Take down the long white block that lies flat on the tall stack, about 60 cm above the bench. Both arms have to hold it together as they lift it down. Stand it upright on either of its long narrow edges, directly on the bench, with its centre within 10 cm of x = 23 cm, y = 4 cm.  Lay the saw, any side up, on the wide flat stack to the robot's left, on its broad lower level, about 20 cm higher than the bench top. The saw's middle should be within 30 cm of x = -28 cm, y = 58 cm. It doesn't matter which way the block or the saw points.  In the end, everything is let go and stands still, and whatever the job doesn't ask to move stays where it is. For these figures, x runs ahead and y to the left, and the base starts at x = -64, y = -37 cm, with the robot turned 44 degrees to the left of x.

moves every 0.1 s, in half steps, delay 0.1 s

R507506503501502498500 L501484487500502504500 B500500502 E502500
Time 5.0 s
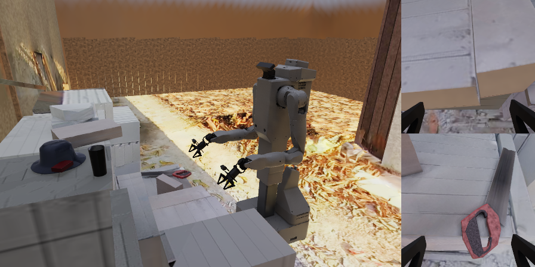C520 R479735765424560476460486591089e622706815 L534733633428559462463514592089e672706697 E500540

R513514510500504496500 L505472474501502507500
R520520510498504495500 L505456457502502512500
R525524513499506493500 L508448445502502512500
R525526513500506494500 L507448447500502511500
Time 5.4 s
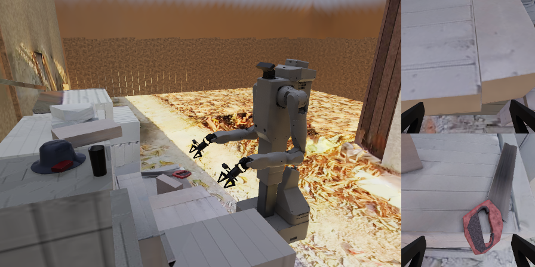C520 R481737765426563477461488591089e623706814 L534727628424555465464510593089e673706695 E500540

R527526513500506494500 L504444450499502513500
R530528517499508493500 L505446452503504514500
R533532520499510491500 L506444448503504514500
R526524511499506493500 L506460459499502508500
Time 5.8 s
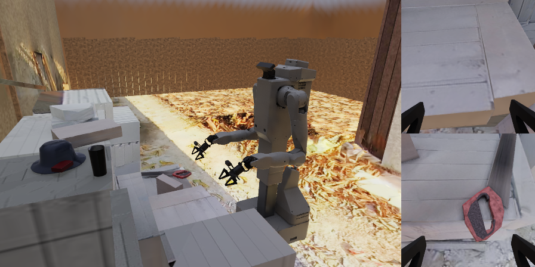C520 R486742768428566480465489593089e628706813 L535716619418548467465504594089e673705689 E500540

R525524508498504495500 L503460462499502508500
R528526516499508493500 L502454460503504512500
R534532523499510491500 L505444448503504514500
R529526512499506493500 L505456457499502508500
